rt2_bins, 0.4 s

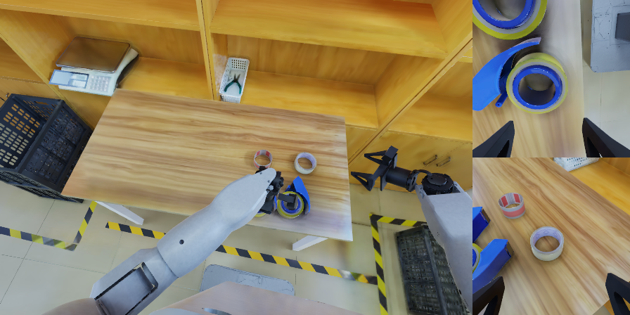R 574 -286 213, 45 74 -50, 86 -51 0, 90. L 399 27 145, 2 -3 -100, -99 10 -2, 59. Base. Head 11 63. Camera 147 72 947, 45 9 -89, 20 -98 0

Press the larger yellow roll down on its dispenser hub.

0 128 128 128 128 128 128 0 109 196 135 127 130 128 85 128 128 128 128 128
